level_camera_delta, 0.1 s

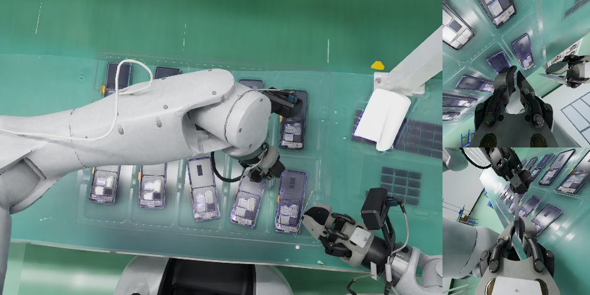R 155 749 -11, -84 25 48, 51 63 58, 7. L 89 755 70, 33 91 -26, 76 -42 -49, 0. Camera 847, 0 99 15, 100 0 0

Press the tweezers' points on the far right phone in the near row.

R496500497511497495493 L518514492495502502500
